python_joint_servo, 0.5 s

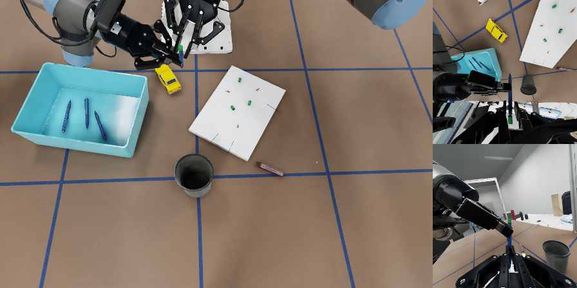R joints 22 -72 99 3 83 31, 387 -49 274, 41 89 -20, 84 -46 -28, 9. L joints -20 -133 -119 -94 -79 123, 401 -36 321, 50 -40 -77, 41 89 -20, 24. Camera 847 -9 802, -41 7 -91, 6 100 5
right.servo_j([0.376, -1.253, 1.724, 0.044, 1.449, 0.544])
right.gripper.move(0.009)
left.servo_j([-0.352, -2.327, -2.075, -1.641, -1.385, 2.144])
left.gripper.move(0.024)

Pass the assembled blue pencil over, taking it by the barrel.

right.gripper.move(0.000)
left.servo_j([-0.305, -2.289, -2.076, -1.717, -1.269, 2.144])
